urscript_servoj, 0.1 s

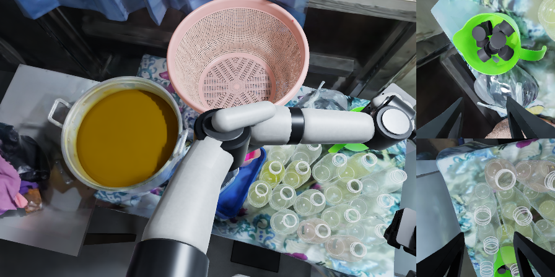R joints -95 100 -100 -133 -27 -49 -62, 179 -228 274, -7 4 -100, 24 97 2, 48. L joints -66 -6 -76 -81 -22 45 -64, 468 -188 217, 30 -11 -95, -78 55 -31, 43. Camera 122 84 919, 28 16 -95, 21 -97 -10
servoj([-1.6609, 1.7445, -1.7391, -2.3244, -0.4733, -0.8498, -1.0849]) # right
rq_move(118) # right
servoj([-1.1584, -0.0981, -1.3253, -1.4161, -0.3823, 0.7798, -1.1196]) # left
rq_move(133) # left

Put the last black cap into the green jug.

halt
